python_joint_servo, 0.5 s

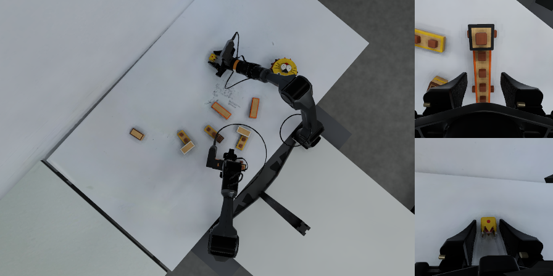R joints -6 122 -67 -37 -29 25, 548 -281 21, 84 20 -50, 23 -97 0, 47. L joints -58 95 -66 4 66 -88, 179 48 79, 0 1 -100, -51 86 1, 56. Camera 284 52 1340, 3 -3 -100, -75 -66 0
right.servo_j([-0.103, 2.132, -1.172, -0.640, -0.498, 0.438])
right.gripper.move(0.047)
left.servo_j([-1.012, 1.652, -1.157, 0.063, 1.147, -1.544])
left.gripper.move(0.056)

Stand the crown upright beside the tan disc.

right.servo_j([-0.108, 2.103, -1.176, -0.676, -0.484, 0.472])
right.gripper.move(0.000)
left.gripper.move(0.057)
